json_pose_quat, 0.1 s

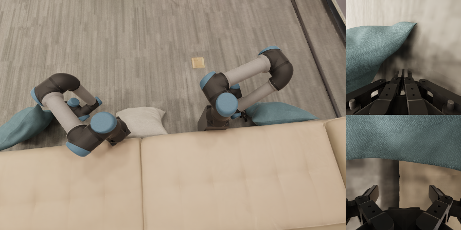R 18 -602 155, -77 -26 -58, -61 4 79, 85. L 296 896 32, -13 73 -67, 11 -66 -74, 1. Camera -294 10 1534, 30 -5 -95, -15 -99 0
{"right": {"position": [0.018, -0.602, 0.155], "rotation": [0.401, 0.657, -0.599, -0.221], "gripper": 0.085}, "left": {"position": [0.296, 0.896, 0.032], "rotation": [0.404, -0.911, -0.075, 0.037], "gripper": 0.001}}

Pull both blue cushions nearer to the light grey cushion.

{"right": {"position": [0.011, -0.616, 0.158], "rotation": [0.408, 0.673, -0.578, -0.218]}, "left": {"position": [0.323, 0.905, 0.035], "rotation": [0.406, -0.912, -0.057, 0.027], "gripper": 0.000}}
